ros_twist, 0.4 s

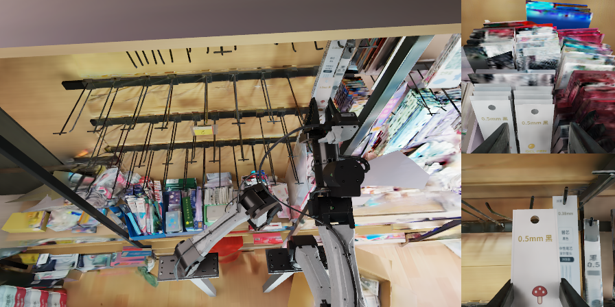R 244 -195 1015, 89 -1 46, -1 -100 0, 33. L 352 -110 265, 87 3 -49, 4 -100 2, 43. Camera -159 31 1420, 56 -1 -83, -6 -100 -2

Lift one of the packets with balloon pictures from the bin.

right_twist: {linear: {x: 0.000, y: 0.000, z: 0.000}, angular: {x: 0.00, y: 0.00, z: 0.00}}
right_gripper: {position: 0.028}
left_twist: {linear: {x: 0.020, y: -0.006, z: -0.010}, angular: {x: -0.01, y: 0.00, z: 0.00}}
left_gripper: {position: 0.042}
